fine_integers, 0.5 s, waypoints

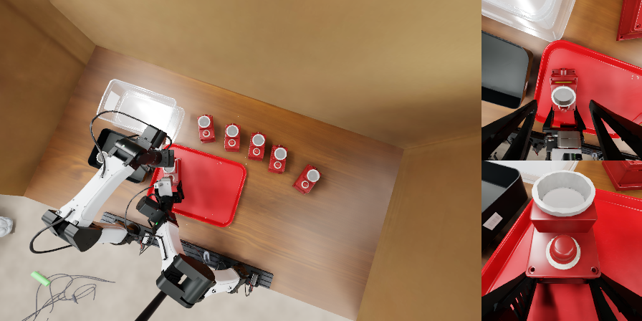R 254 162 21, 66 26 -71, 37 -93 0, 67. L 343 198 133, 2 2 -100, 35 -94 -1, 76. Camera 365 -132 944, 10 4 -99, 34 -94 0
25444,16199,2104,-27277,-5240,-11311,6681,34303,19812,13288,-30776,-5567,-290,7647

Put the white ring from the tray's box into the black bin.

25546,15975,2051,-27376,-5236,-11338,2568,33569,19200,12421,-30834,-5683,154,7638
